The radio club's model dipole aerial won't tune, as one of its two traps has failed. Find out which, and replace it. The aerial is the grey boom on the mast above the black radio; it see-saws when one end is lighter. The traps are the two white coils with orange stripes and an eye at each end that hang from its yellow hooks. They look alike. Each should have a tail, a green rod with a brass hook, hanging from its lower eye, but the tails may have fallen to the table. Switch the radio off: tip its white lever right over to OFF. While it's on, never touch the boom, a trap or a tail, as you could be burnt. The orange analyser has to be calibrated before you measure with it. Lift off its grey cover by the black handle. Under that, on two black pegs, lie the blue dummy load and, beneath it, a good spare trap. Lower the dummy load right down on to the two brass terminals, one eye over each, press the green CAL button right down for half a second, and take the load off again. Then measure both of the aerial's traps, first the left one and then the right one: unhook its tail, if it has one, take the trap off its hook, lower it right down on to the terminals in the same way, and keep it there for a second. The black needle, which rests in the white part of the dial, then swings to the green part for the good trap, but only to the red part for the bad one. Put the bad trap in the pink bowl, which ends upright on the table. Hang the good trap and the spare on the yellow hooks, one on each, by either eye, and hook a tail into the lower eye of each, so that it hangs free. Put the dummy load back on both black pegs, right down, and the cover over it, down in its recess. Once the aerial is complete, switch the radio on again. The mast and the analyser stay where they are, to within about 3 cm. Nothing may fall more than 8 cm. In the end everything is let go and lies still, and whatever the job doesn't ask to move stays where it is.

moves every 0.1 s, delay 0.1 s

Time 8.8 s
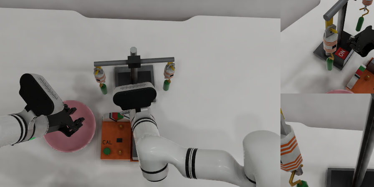C571 R496744334486571569598501520000e556667270 L461721308541585534564500423027e383630257

R506500502
R504500501
R504500501
R504501502
R504501502
R504501501
R503500501
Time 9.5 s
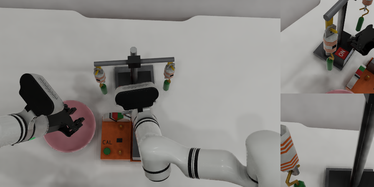C571 R496744334486571569598500520000e557667270 L461721308541585534564500423027e383630257

R503500501
R502500501
hold
hold
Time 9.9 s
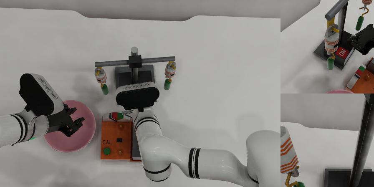C571 R497744334486571569598500519000e558667270 L461721308541585534564500423027e384632258

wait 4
R503490489498501500500 L509504498496494501500
R506480479496502500500 L518508495493489503500
R502480479497500501500 L523505494495493502500
R509487481493500501500 L522505495495493502500
R522492482489502500500 L520506496494490503500
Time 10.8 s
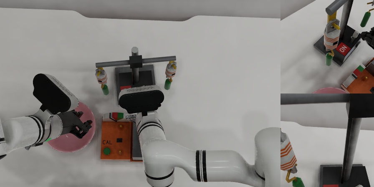C571 R502738326490576564599500516000e562665271 L466725306531590531575496434027e390638265

R527490486489503500500 L523506496494491502500
R512493490494501501500 L515503498497496501500
R513493491494501501538 L516505497495494502500
R519493484490501500538 L521509495492488503500
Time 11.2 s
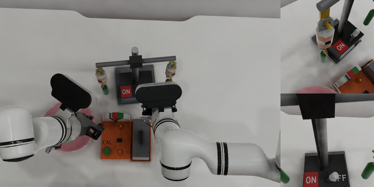C571 R512736321493584554599500513008e570661273 L472727304524593528583495445027e401644273

R518492490492502500529 L522506495494491502500
R516493490492501501509 L520506495494492503500
R521492486490501501500 L521508495493489503500
R525491487490503500500 L526508494493489503500
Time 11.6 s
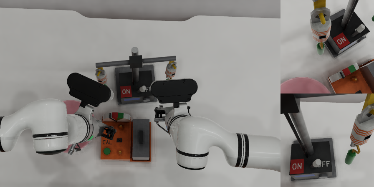C571 R523733315496591542600500509037e578656273 L481731302516596522591494459027e414648279

R521492488491502500500 L523508494493489503500
R518493489492502501500 L521507495494491502500
R517493490493502501500 L518506495494491502500
R515494492494501501500 L517506496494491502500
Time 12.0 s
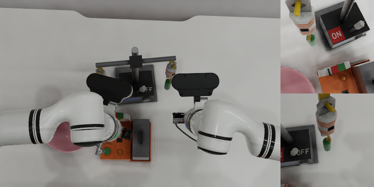C571 R533731310498595530600500505037e585651273 L488734300509599514596495474027e428651283

R513494492494501501500 L516505496495493502500
R511495493494502500500 L514505496495493502500
R510495494495501500500 L513505496496493502500
R508495495496501501500 L512504497496494501500
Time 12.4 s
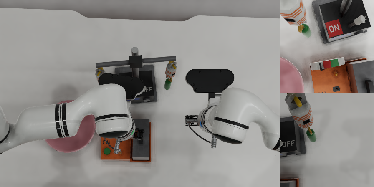C571 R540729306500598521600500503037e589647272 L494736298504600509599497485027e437651284

R508496495496501501500 L512504496496495501500
R508497495496501501500 L510504498497495501500
R507497496497501501500 L510503497497495501500
R506497496497501501500 L508502497497496501500
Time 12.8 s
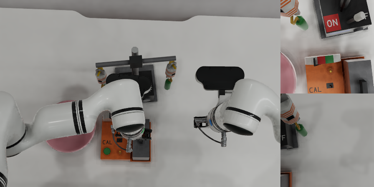C571 R544728304500599515600500500037e592645271 L497738297502600504600498493027e444652284

R504498497497500501500 L507502497498497501500
R503498498498500501500 L505502498
R502498498498500501500 L505502498499498500500e506494503
R502498498498500501500 L505501499498497500500e507492503
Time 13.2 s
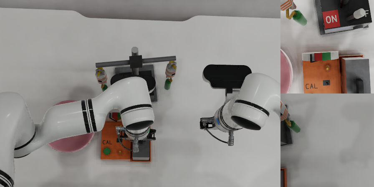C571 R548727302501599510600499500037e594644270 L499738296501600501600499496027e447651283

R502498498499501501500 L505501501
R501499498499501501500 L504501500499498500500
R498499499 L503501498
R496499501
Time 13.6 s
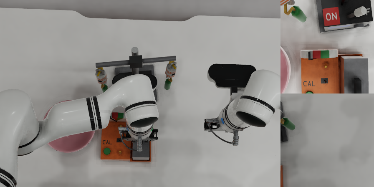C571 R550726301501600508600499498037e595643270 L500739296500600500600500499027e449650284

R496500501
R495500501
R495500501
R496500501
R497500501
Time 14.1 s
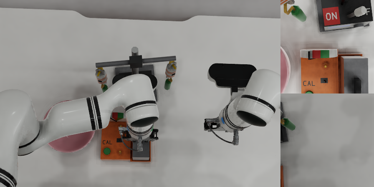C571 R549726301500600508600500498037e595643270 L500739296500600500600500499027e449650284

R498500500
hold
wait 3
L501510506
L501521511
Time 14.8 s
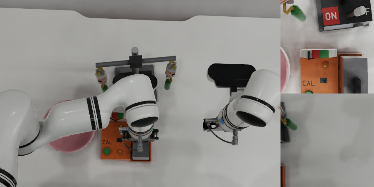C571 R549726301500600509600500499037e595643270 L501740297501600500600499498027e450650283

L499522508
L499519503
L499511501
L499504500
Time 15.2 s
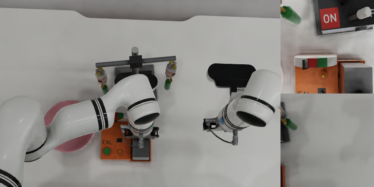C571 R549726301500600509600500499037e595643270 L501747299501600500600499499027e452652282

L499500500500500501473e501496502
L499500500500500501474e501495502
L500499502501500500486
L499499502501500500492
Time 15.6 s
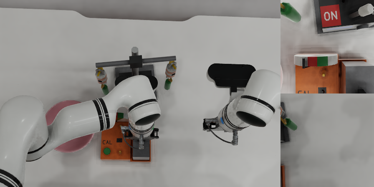C571 R549726301500600509600500499037e595643270 L501748298500600499600500499009e452652282

L499500502501500500492
L499500502500500500492
hold
hold
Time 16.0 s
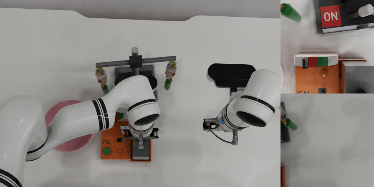C571 R549726301500600509600500499037e595643270 L501748299500600499600500499009e452651282

L500489501
L500479501
L500470500
L500465497
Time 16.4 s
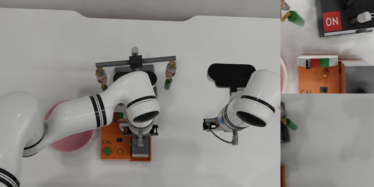C571 R549726301500600509600500499037e595643270 L500741299500600500600500500009e450648284

L500463498
R487505498 L487472500500505500492
R473511496499500499500 L474480502500508500492
R468512495498498499500 L468486502499507501492
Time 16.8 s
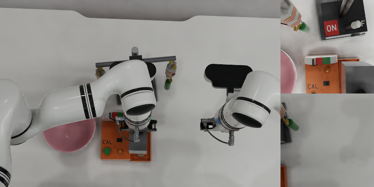C571 R543728301500600508600500498037e591645271 L495728300500600501600500493009e444643287

R473510496 L468487501499507500492
R477510497498500500500 L468488501499507499492
R478510496 L465488502499507500492
R487505498 L479493500499504500492
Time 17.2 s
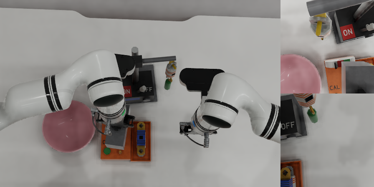C571 R533733300500600506600500498037e582649276 L482723303500600501598500482009e432640288

R487505498 L479494500499504500492
R484507499499500499500 L473492500499506500492
R480508497 L465491504499505500492
R482507498 L465492504499506500492
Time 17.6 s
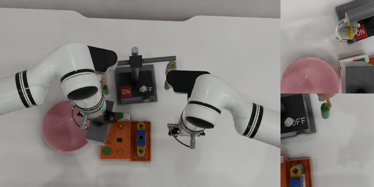C571 R526735299500600505600500498037e576651277 L472720305500600501597500475009e422637287

R483507497499499500500 L465494505499505500492
R484506497 L466495505499504500492
R486506498 L466496507499503500492
R487506499499500499500 L466498508499503499492
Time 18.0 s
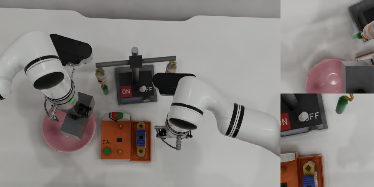C571 R519738298500600504600500499037e570652279 L457717309499600501594501467009e412634283

R487506499 L466499509
R491503499 L479500504499500500492
R493503499 L480501505
R491504499 L474503508
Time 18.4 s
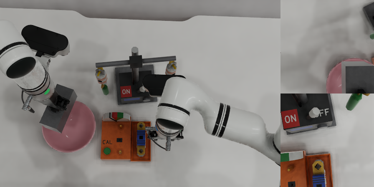C571 R515740298500600503600500499037e565653279 L447717313500600501593500464009e405633280

R489504498499499500500 L466504510
R489504499 L469508509
R489505499 L470512510499497499492
R490503499 L476511507499496499492
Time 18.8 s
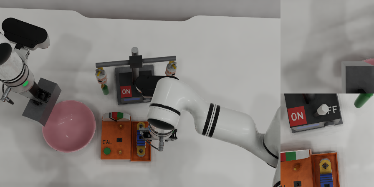C571 R511741297500600502600500499037e560654279 L434720318499600501594501465009e401633277

R491503499 L481515505499493499492
R490504499499500500500 L482520506499492499492
R489505498 L483523504499492499492
R490504499 L485523503499492499492
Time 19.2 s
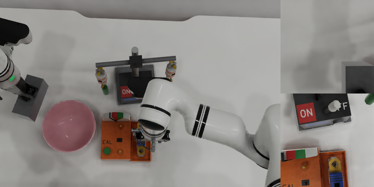C571 R507743297500600501600500499037e556654279 L425727322500600501597501475009e400636276

R489504499 L490522502499492499492
R489504499e487494503 L492522501499491500492
R489504499499500499500e487493503 L495521500499492500492
R491504500 L495519500499493499492
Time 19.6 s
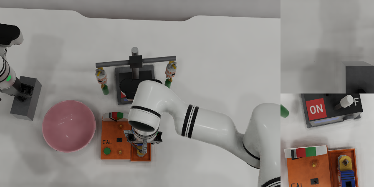C571 R502745296500600500600500499037e552654279 L421735324499600501599501487009e402640276

R495502500 L496517500500494499492
R498500499 L496517499500495499492
L498516498499496499492
L498515498499496499492
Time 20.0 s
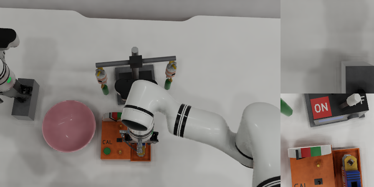C571 R501746296500600500600500499037e549653280 L419741325499600501600501495009e403643275

Re500492504 L499513499499496499492
Re500491505 L499512499499497499492
R502499503 L501511499
L503509499
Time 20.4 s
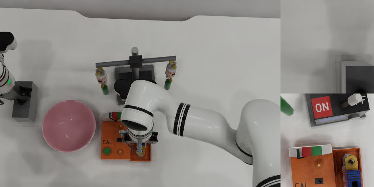C571 R500745296500600500600500499037e549652280 L417746325500600500600500499009e405646276

L503506499
L502506499
L503507499
L503505498
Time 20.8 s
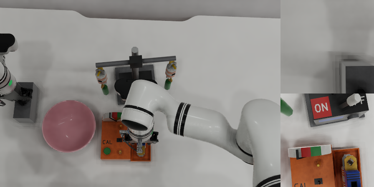C571 R501745296501600500600499499037e549651281 L417748325500600500600500499009e406647276

L503505498
Re500493504 L503506499
Re500493503 L503505498
L502502498
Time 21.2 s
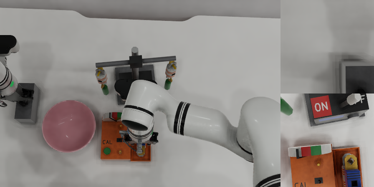C571 R501745296501600500600499499037e549650281 L417750325500600500600500499009e407648276

L502501499
L502501499
L503501499
L503501499
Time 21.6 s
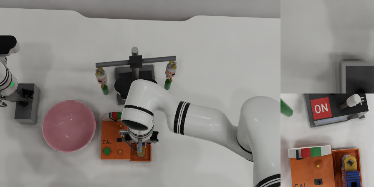C571 R501745296501600500600499499037e549650281 L417750325500600500600500499009e407648276

L502501499
hold
hold
R500510507 L501500500500499500518
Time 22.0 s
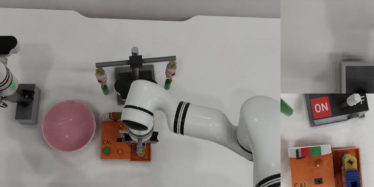C571 R501745296501600500600499499037e548650281 L418750325500600500600500499009e407648276

R500520514500499500500 L501500500500499500518
R500523509 L500500500500500500514
R500521502
R500512498 L505486498501502500500
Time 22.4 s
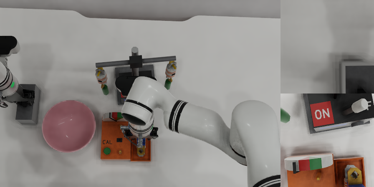C571 R500753300500600500600500500037e546652280 L418750325500600500600500499026e406647276

R500505499 L510472496502503499500
R499501499 L508470496503504499500
R500501499500500500462e500494503 L513476492504507499500
R500500499500500500462e500493504 L521479488506509498500
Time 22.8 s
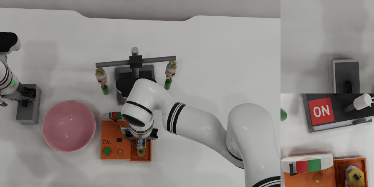C571 R500754299500600500600500500023e545653279 L423739323502600505600498493026e400643273

R500499502501499500476 L525480487506510497500
R500500500500500500477 L524481488506511497500
R500501500500500500477 L526482488507511497500
R500501500500500500477 L524484488507509497500
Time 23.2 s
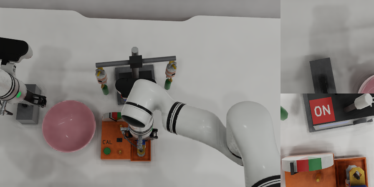C571 R501754300501600500600499500023e545651280 L434731318508599513597495478026e393640268

R499491499 L525487487507510497474
R499482499 L528489486507511497474
R499482501 L524491488505510497486
R493490500e497489505 L525495488506510497500
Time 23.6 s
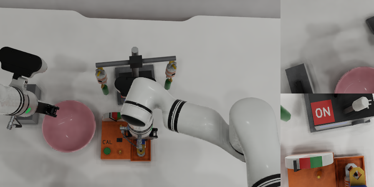C571 R500749300501600500600499500023e545649281 L445726312516597520593492463000e390640264

R487495499500500501490e490491502 L528497486508511497500
R489498500 L525499485505510497500
R489499499500500501490 L524504486505510497500
R487499498 L527508485507512497500
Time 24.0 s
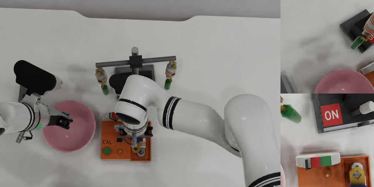C571 R496748300500600501600500500023e543647282 L455726308523594527586494449000e389643261

R489499498 L520507486504508497500
R491500498499500501490 L515509488504506497500
R489500498 L517514488506509497500
R487501498 L521517483504510497500
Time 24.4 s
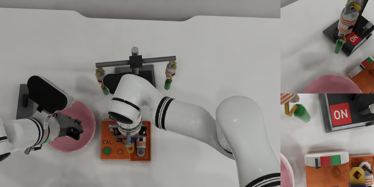C571 R492748300499600500600501500023e539647281 L463730302531590531578495437000e389648257

R487501498500500501490 L517517487504508497500
R490502498e491495499 L514516489504507497500
R491503498e492495499 L510517489503506498500
R495505500 L509516491503505499500
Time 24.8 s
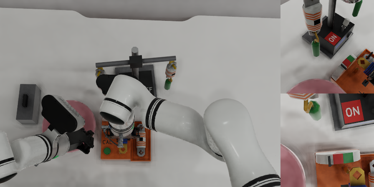C571 R488748300498600500600502500023e535646280 L470736298538587532569496428000e390654251

R496506499 L508515492503505499500
R496506499500500501490 L507513492502505498500
R496506499 L506512493502504498500
R499504499 L505511494502503499500
